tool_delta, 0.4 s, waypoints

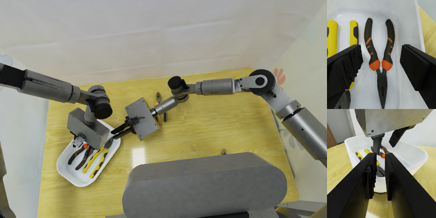R -184 751 198, -87 25 -43, -44 0 90, 12. L -315 776 149, -39 83 -40, -82 -12 55, 56. Camera 824, 0 93 38, 100 0 0

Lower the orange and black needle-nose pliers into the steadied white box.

R500500500500500500501 L511502483501499499498
